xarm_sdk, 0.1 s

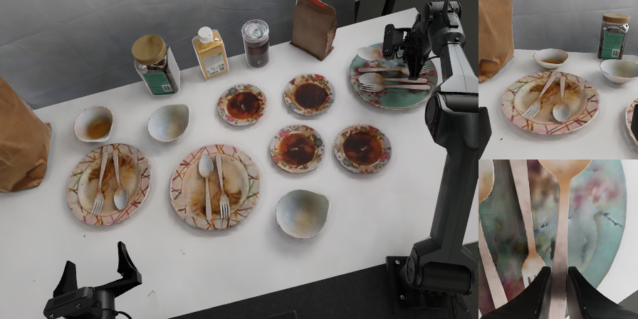R 528 -510 54, 30 -16 -94, 85 -40 34, 12. L 182 312 177, 98 7 -19, 8 -100 4, 100. Camera -19 -13 838, 44 1 -90, -23 -97 -12
right.set_servo_cartesian([528.4, -510.2, 54.5, 160.1, 0.6, 64.4])
right.set_gripper_position(100)
left.set_servo_cartesian([182.3, 311.8, 177.5, 169.2, -78.8, 15.2])
left.set_gripper_position(850)

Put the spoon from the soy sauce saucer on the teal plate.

right.set_servo_cartesian([541.2, -533.6, 30.5, 158.6, 1.7, 69.1])
right.set_gripper_position(0)
left.set_servo_cartesian([182.3, 311.8, 177.5, 169.1, -78.8, 15.2])
